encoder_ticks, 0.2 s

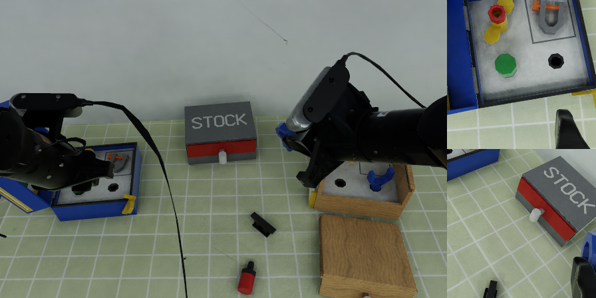R joints 27 93 -61 54 16 -79, 390 -50 197, 59 54 -60, 77 -59 23, 13. L joints -5 86 -58 -2 36 2, 368 264 151, 47 -4 -88, -9 -100 0, 32. Camera 24 42 581, 67 2 -74, -1 -100 -4
2360,3103,1359,2661,2229,1144,13,1995,3026,1392,2028,2462,2065,32

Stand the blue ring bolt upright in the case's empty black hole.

2357,3184,1318,2646,2395,981,9,1995,3026,1392,2028,2462,2065,31
